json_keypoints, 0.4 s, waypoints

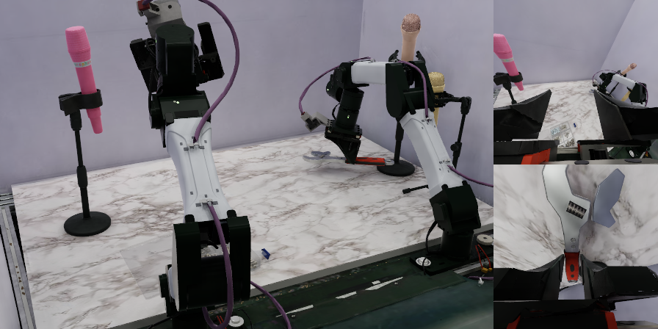R 458 -348 55, 7 16 -99, 81 -58 -3, 32. L 221 218 438, 90 -36 25, -42 -88 23, 87. Camera -772 567 671, 83 -40 -39, -43 -90 0
{"right": {"points": [449.5, -366.4, 173.4, 436.7, -332.4, 56.1, 479.1, -362.6, 54.3]}, "left": {"points": [113.0, 262.1, 407.7, 198.0, 171.5, 450.6, 243.1, 265.3, 425.5]}}

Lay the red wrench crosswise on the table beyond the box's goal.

{"right": {"points": [449.1, -308.6, 191.1, 439.1, -283.6, 73.8, 459.0, -285.5, 73.4]}, "left": {"points": [112.9, 262.1, 407.8, 197.9, 171.5, 450.7, 243.0, 265.3, 425.7]}}
